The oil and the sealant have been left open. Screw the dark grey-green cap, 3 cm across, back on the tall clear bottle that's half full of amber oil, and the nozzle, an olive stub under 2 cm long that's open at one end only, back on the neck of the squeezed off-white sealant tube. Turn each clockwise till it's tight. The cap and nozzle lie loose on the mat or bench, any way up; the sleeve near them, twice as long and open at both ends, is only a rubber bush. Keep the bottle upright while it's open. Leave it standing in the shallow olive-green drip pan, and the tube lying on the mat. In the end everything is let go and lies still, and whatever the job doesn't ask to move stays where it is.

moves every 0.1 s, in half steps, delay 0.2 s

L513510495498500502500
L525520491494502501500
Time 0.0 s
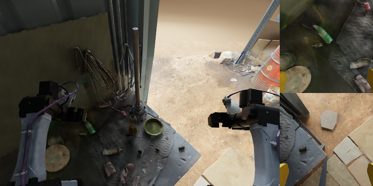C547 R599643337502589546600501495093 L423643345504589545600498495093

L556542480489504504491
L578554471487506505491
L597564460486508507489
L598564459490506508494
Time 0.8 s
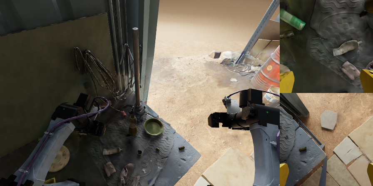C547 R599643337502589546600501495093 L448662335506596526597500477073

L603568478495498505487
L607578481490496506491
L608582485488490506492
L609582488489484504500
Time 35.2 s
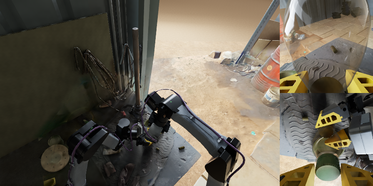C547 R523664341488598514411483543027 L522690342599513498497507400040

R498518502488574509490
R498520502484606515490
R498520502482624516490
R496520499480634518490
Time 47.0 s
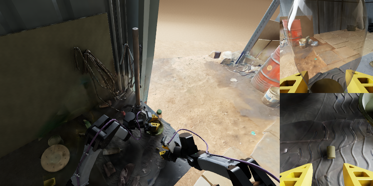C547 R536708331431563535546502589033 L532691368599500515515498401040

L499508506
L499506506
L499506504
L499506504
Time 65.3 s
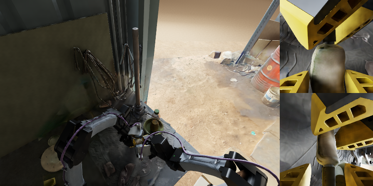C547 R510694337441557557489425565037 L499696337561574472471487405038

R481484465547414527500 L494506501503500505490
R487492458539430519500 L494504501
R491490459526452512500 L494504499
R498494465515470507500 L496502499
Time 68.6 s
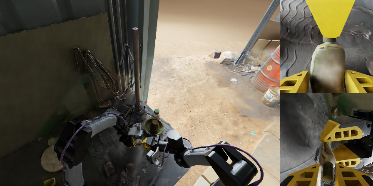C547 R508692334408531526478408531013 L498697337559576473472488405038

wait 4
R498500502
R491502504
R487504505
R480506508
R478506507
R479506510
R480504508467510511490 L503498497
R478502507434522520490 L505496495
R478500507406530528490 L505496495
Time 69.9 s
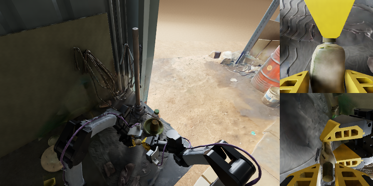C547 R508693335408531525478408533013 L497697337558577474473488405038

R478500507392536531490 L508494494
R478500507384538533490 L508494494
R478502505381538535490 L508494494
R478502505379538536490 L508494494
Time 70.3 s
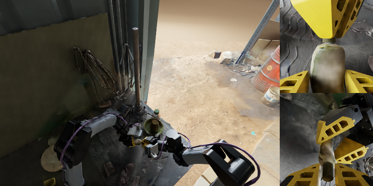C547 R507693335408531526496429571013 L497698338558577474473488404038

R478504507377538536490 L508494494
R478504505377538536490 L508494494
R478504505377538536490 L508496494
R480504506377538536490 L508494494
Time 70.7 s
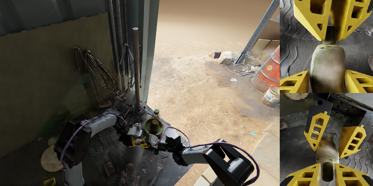C547 R507693335408530526521482596013 L496698338558578474473488405038

R480504506377538536490 L509494496
R480504508377538536490 L509494496
R480504508377538536490 L511494498
R481504510375540535490 L510494500
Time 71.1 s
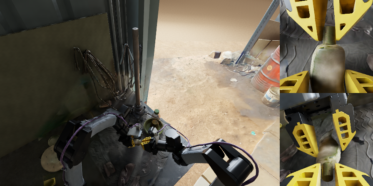C547 R506693335408530526537542583013 L496698337557578473472488405038

R500500500500500500490 L512494503
R500500500500500500490 L513494505
R500500502511498498490 L515494507503500495490
R495502497 L513494505
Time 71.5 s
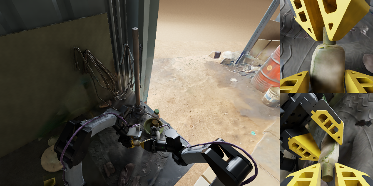C547 R506693334408530524539573557013 L496698336556578472472486405038

R495502495 L511494505
R495500495531490491490 L511494505
R495500497559480485490 L511494505
R495502497555482484490 L511494505
R495502497544486487490 L511494505
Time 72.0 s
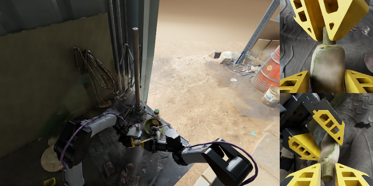C547 R506693334408530525539569561013 L496698336557577472471487405038

R495502497500500498490 L511494505
R494504499467510509490 L509494504
R494504499441518515490 L509494504
R492506498424524520490 L509494504
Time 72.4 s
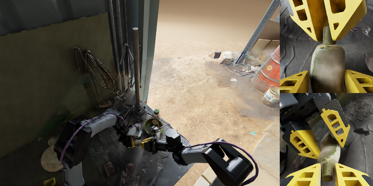C547 R506693334408530525538560571013 L496698337557577472471487405038

R492506498415526522490 L509496504
R500500500500500500490 L509496504
R500500500500500500490 L510496509
R500500500507498497490 L510496510505500495490
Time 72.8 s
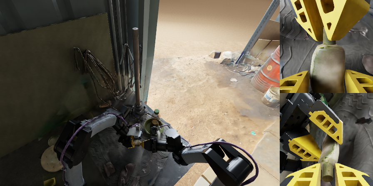C547 R506693334407530523537579549013 L496697336557577471472485405038

R497500497 L510496509
R497500497 L510496509
R497502497 L510498510
R497502497 L510498510
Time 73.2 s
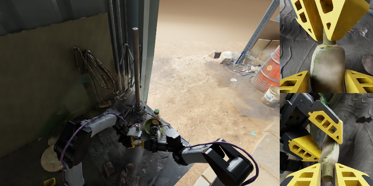C547 R506693334407530523537579549013 L496697336557577471472485405038

R497502497 L510498510
R497500497 L510498509
R497502497 L510498510
R497502497502498498528 L510498510
R497502497502498498528 L510498510
R509498496502498498521 L508498510
R520490492 L488510518506496510490
R544484487 L481514518506494512490
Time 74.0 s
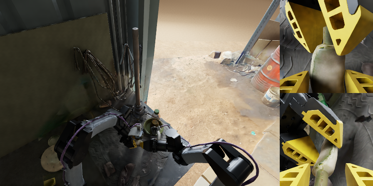C547 R506693333407530523538579548039 L500696335562572469469486406038

R562478481 L482514516505494513490
R560468471504496501500 L482514514505496513490
R548460460504492501500 L485512513506496512490
R541440446502488500505 L487510511504498509490
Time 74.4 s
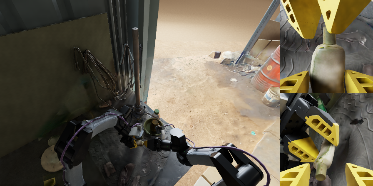C547 R515689334409530528540578547039 L500696335561573470469487406038

R542424440498488498505 L488508506503498507490
R537438445497490497500 L493506505
R527460453493490496500 L496504499
R511490472491490496500 L498516502506500512490
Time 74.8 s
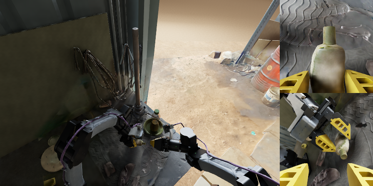C547 R520677329408527529538577551043 L498697337559576472471488405038

R504502482493490496500 L497530505514500522490
R498496489498490498500 L498548508523502534490
R497488493504492501500 L501562513532502542490
R497482497505492503500 L503564507527504535490
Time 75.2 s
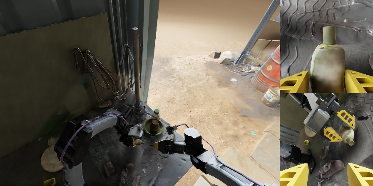C547 R523676325409531526540579547043 L497699338554581476473490404038

R495482497507492504500 L499564506519500525490
R496482499507494504500 L493564503509498516490
R496488499505496503500 L493566496502500511490
R498494500 L497558493498500508490
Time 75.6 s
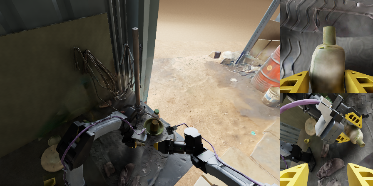C547 R523675324408531525539579548043 L498703339542590487472499404038

R500496500 L499554487495502505490
R500496502 L499546485495502505490
R500496502 L498542483495502505490
R500496502 L498540483493502505490
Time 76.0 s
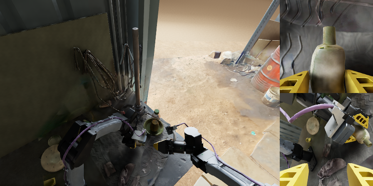C547 R523674324407530523538579549043 L497707341540591490473501404038

R500496502 L496540483492502506490
R500496502 L496538483492502506490
R500496502 L498538483492502506490
R500496502 L498534483493502505490
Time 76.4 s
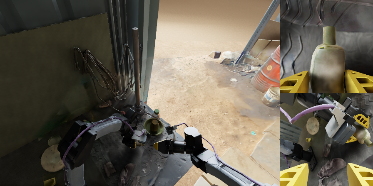C547 R523674324407530523538579549043 L497707341541591490473501404038

L499520487
L501506494
hold
hold
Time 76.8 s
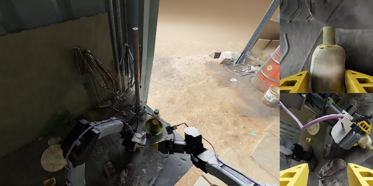C547 R523674324407529523537578550043 L497712339538591487473497404038

hold
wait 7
L502498500500500500523
L502498500500500500523
L502498500500500500521
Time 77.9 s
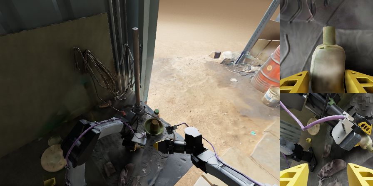C547 R523674324407529524537578550043 L497712339538591487472498404039

hold
hold
hold
L502492502
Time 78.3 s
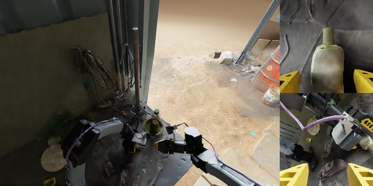C547 R523674324407529524537578550044 L497712339538591487472498404060

L502486502
L502462502
L502440502
L500422500
L495414495
L484406482
L475402474
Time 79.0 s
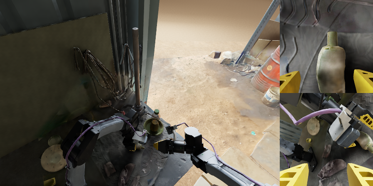C547 R523674324407529524537578550044 L498707340538591487472497404060

L463394463
L456386459
L459400462
L464418467
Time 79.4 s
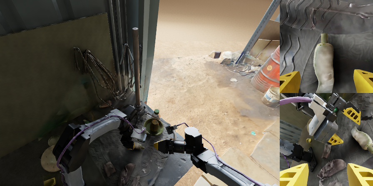C547 R523674324407529524537578550044 L495694336538591487472498404060

L472448477
L479468485
L483474492
L486474497
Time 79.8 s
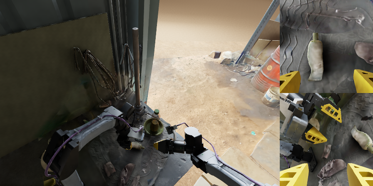C547 R523674324407529524537578550044 L492686333538592486472497404060

L488474499
L491476502505502497500
L495482503505502497500
L498492502
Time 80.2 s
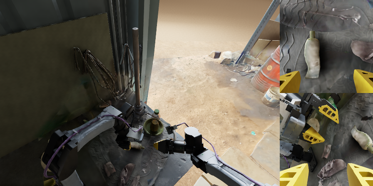C547 R523674324407529524537578550044 L491685332537592486473496404060

hold
hold
hold
hold
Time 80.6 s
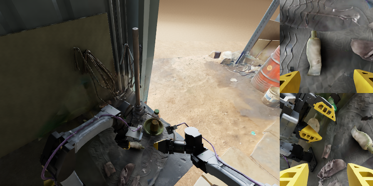C547 R523674324407529524537578550044 L491683332538592487472498404060

hold
hold
hold
hold
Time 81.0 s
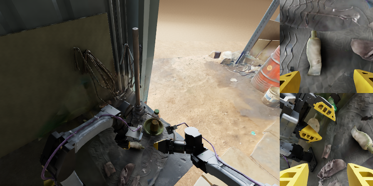C547 R523674324407529524537578550044 L491683332538592487472498404060

hold
hold
hold
hold
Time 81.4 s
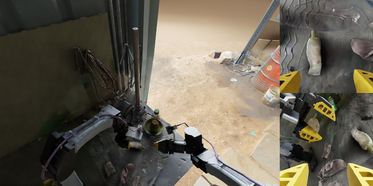C547 R523674324407529524537578550044 L491683332538592487472498404060

hold
hold
hold
hold
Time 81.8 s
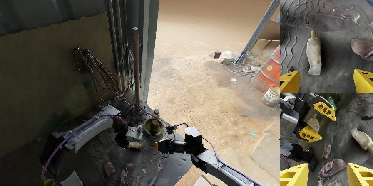C547 R523674324407529524537578550044 L491683332538592487472498404060

done
